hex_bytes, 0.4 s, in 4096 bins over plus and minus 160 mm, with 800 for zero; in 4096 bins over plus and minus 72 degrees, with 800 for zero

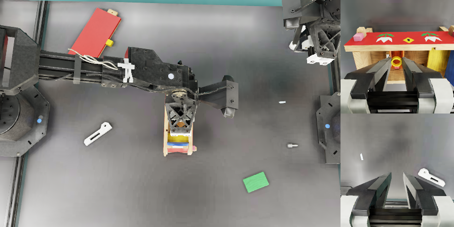R 296 659 338, -21 98 0, 3 1 100, 17. L 19 723 191, 4 100 0, -3 0 -100, 15. Camera 812, -1 97 25, 100 1 0

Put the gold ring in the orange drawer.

800800800800800800B3D8038037FF8008057FFFFF
